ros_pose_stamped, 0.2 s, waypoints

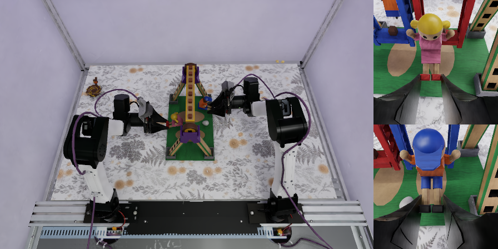R 432 -77 65, 1 100 -10, 100 -1 -3, 28. L 345 112 78, 6 -99 -10, -100 -5 -4, 28. Camera -169 11 944, 51 1 -86, 1 -100 -1
right_pose: {position: {x: 0.4316, y: -0.0771, z: 0.0649}, orientation: {x: -0.533, y: -0.514, z: -0.470, w: 0.480}}
right_gripper: {position: 0.0275}
left_pose: {position: {x: 0.3453, y: 0.1122, z: 0.0778}, orientation: {x: 0.530, y: -0.519, z: 0.496, w: 0.451}}
left_gripper: {position: 0.0277}

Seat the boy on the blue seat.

right_pose: {position: {x: 0.4339, y: -0.0770, z: 0.0700}, orientation: {x: -0.519, y: -0.523, z: -0.477, w: 0.479}}
right_gripper: {position: 0.0000}
left_pose: {position: {x: 0.3330, y: 0.1111, z: 0.0795}, orientation: {x: 0.522, y: -0.515, z: 0.487, w: 0.474}}
left_gripper: {position: 0.0000}
